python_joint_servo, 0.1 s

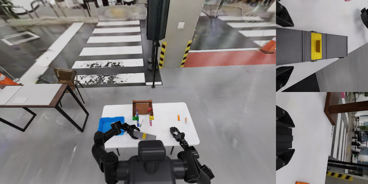R joints 11 -37 16 -73 -31 -21 13, 453 -340 46, 90 29 -32, 31 -95 3, 47. L joints -54 40 -88 -70 25 -10 -52, 390 67 47, -19 -68 -71, -96 27 -1, 83. Camera -84 47 1376, 65 1 -76, -2 -100 -3
right.servo_j([0.197, -0.640, 0.274, -1.273, -0.539, -0.372, 0.223])
right.gripper.move(0.047)
left.servo_j([-0.937, 0.697, -1.544, -1.226, 0.434, -0.182, -0.909])
left.gripper.move(0.083)

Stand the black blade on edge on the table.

right.servo_j([0.158, -0.557, 0.273, -1.137, -0.538, -0.490, 0.263])
right.gripper.move(0.004)
left.gripper.move(0.084)
